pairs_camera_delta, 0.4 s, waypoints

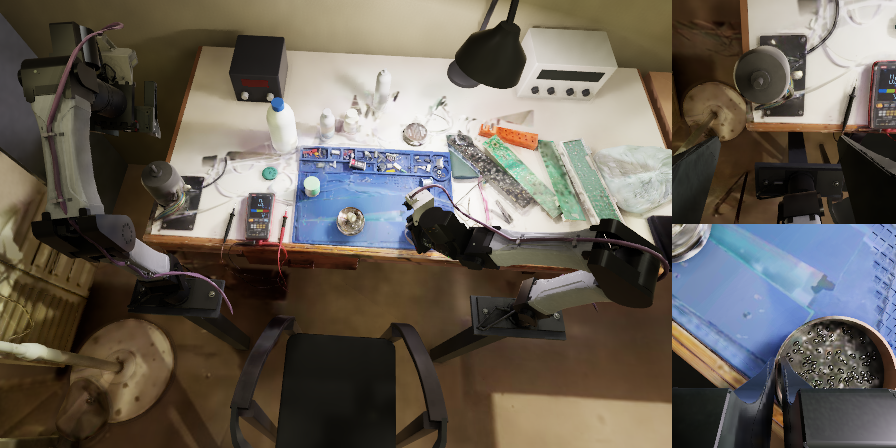R 193 24 1028, -44 -30 85, 82 -52 25, 4. L -427 -201 837, 0 -6 100, 100 5 0, 87. Camera 984, 1 -42 -91

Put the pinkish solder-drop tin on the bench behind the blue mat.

R: position x=+2 y=-15 z=-33 rotation rx=-0.2 ry=+0.3 rz=-0.3 grip=-4 | L: position x=+0 y=+0 z=+0
